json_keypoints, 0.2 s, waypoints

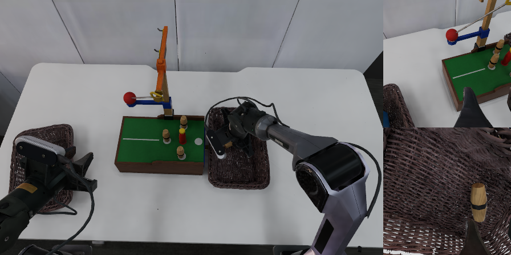R 369 -160 102, 22 -5 -97, 87 46 17, 37. L 219 231 320, 80 -27 -53, -33 -94 -1, 37. Camera -20 -15 884, 48 -1 -88, -1 -100 1
{"right": {"points": [342.4, -153.8, 218.4, 344.1, -173.5, 96.6, 393.8, -147.1, 106.5]}, "left": {"points": [123.0, 263.7, 383.8, 209.7, 203.7, 319.7, 228.5, 257.6, 320.2]}}

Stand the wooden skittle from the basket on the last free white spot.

{"right": {"points": [342.6, -151.5, 216.4, 349.2, -177.9, 95.9, 395.4, -143.9, 105.0]}, "left": {"points": [123.1, 263.7, 383.9, 209.6, 203.4, 319.6, 228.7, 258.1, 320.1]}}
